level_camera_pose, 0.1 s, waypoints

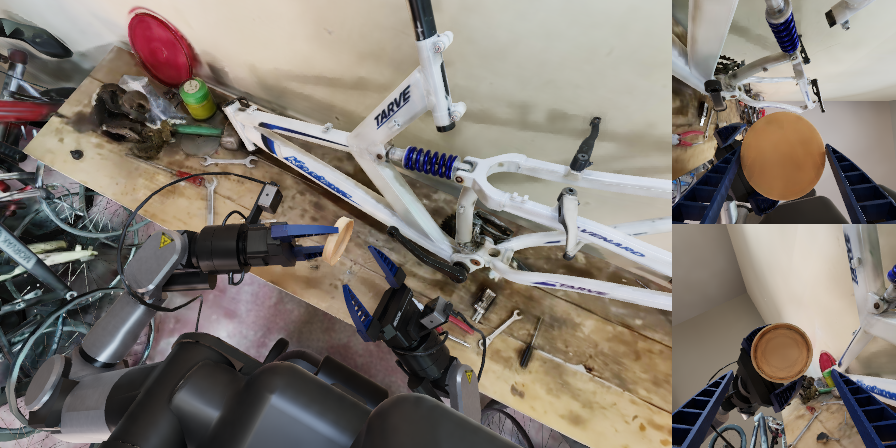R 44 585 103, -56 -48 67, 46 50 74, 102. L -4 552 146, 99 -11 5, -11 -99 6, 86. Camera 809, 0 95 31, 100 0 0
R511646276444452567546550574102 L499638287599489505489401506086

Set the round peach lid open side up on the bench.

R504641283444452567545550574102 L499638287599489505489401505075
